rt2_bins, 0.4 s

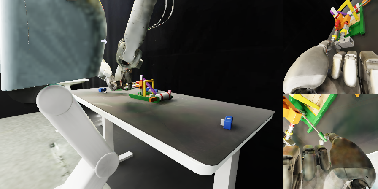R 332 -1 71, 51 5 -86, 9 -100 0, 10, tips -33 -87 197, -30 -101 197, -18 -75 101, 2 -78 93, 20 -85 82. L 453 157 71, 42 -91 1, 2 0 -100, 21, tips -45 85 194, -44 114 195, -21 77 100, 0 79 94, 18 86 83. Camera -139 -683 200, 63 75 -19, 77 -64 0

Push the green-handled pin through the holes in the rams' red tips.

0 128 128 128 128 128 128 255 128 128 128 128 128 128 128 128 128 128 128 128 128 128 128 128 123 128 128 128 128 255 128 128 128 128 128 128 128 128 128 128 128 128 128 128 128
